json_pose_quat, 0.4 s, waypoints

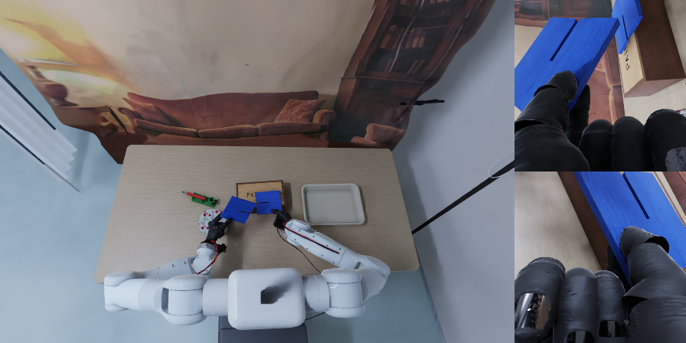R 437 -71 80, 91 42 0, 0 0 100, 7, tips 15 -139 183, 9 -156 184, -6 -135 119, 4 -134 105, 26 -135 103. L 369 132 192, 50 -74 44, 82 26 -50, 6, tips 25 144 185, 23 161 180, -2 143 106, 14 142 90, 39 133 86. Camera -103 27 1410, 50 -2 -87, -4 -100 0
{"right": {"position": [0.437, -0.071, 0.080], "rotation": [0.380, 0.381, 0.597, 0.596], "gripper": 0.007, "thumb": [0.015, -0.139, 0.183], "index": [0.009, -0.156, 0.184], "middle": [-0.006, -0.135, 0.119], "ring": [0.004, -0.134, 0.105], "little": [0.026, -0.135, 0.103]}, "left": {"position": [0.369, 0.132, 0.192], "rotation": [0.600, 0.101, 0.520, -0.599], "gripper": 0.006, "thumb": [0.025, 0.144, 0.185], "index": [0.023, 0.161, 0.180], "middle": [-0.002, 0.143, 0.106], "ring": [0.014, 0.142, 0.090], "little": [0.039, 0.133, 0.086]}}

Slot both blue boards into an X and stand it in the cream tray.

{"right": {"position": [0.410, -0.071, 0.113], "rotation": [0.380, 0.380, 0.595, 0.598], "gripper": 0.000, "middle": [-0.006, -0.136, 0.119]}, "left": {"rotation": [0.600, 0.100, 0.520, -0.599], "gripper": 0.000, "thumb": [0.024, 0.144, 0.185], "index": [0.023, 0.161, 0.181]}}
